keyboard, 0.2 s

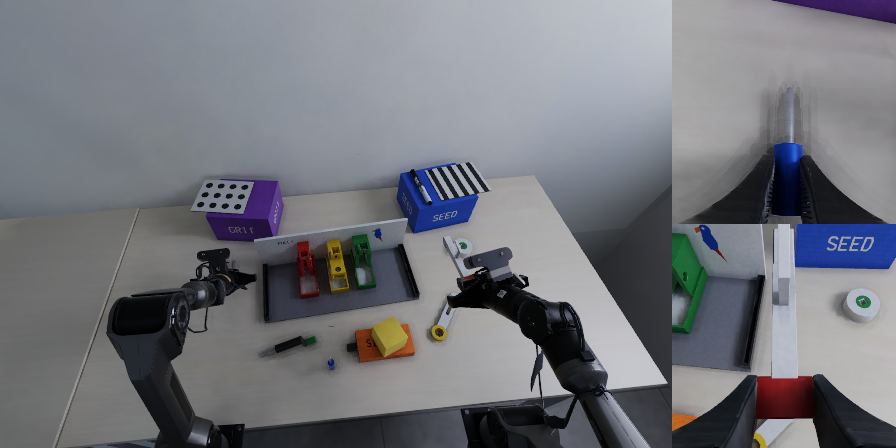R 267 665 356, -18 71 68, 97 -1 26, 31. L -328 858 489, -8 77 64, 99 0 13, 15. Camera 874, -2 79 62, 100 3 0

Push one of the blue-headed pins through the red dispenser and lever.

R> x26 L> r15 x15
